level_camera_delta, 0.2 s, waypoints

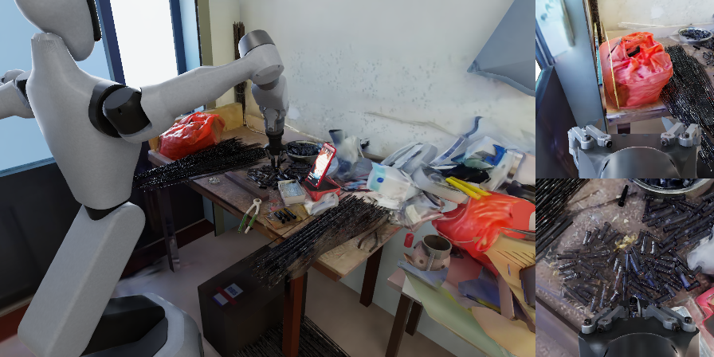R 38 625 1256, 6 97 24, 97 0 -23, 12. L -722 461 1421, 67 58 45, 56 -1 -83, 90. Camera 681, 0 47 88, 100 0 0

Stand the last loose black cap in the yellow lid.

R502496377501465500497
